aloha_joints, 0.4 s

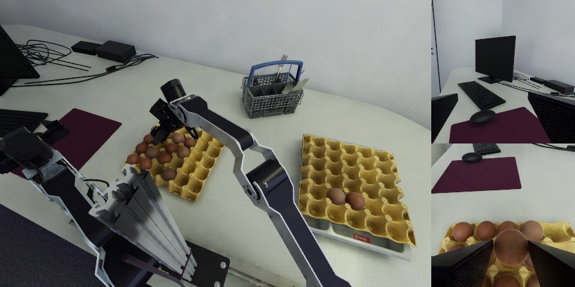R joints 57 147 133 -33 -19 -23, 301 283 111, 5 71 -70, 100 -6 1, 42. L joints 74 18 4 14 2 -3, 89 539 225, 34 94 -2, 94 -34 2, 88. Camera -61 -66 627, 58 22 -79, 35 -94 0
[1.284, 0.310, 0.063, 0.237, 0.032, -0.046, 1.00, 1.000, 2.570, 2.321, -0.581, -0.324, -0.395, 0.48]

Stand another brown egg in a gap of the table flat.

[1.284, 0.310, 0.063, 0.237, 0.032, -0.046, 1.00, 1.000, 2.589, 2.162, -0.416, -0.322, -0.393, 0.42]
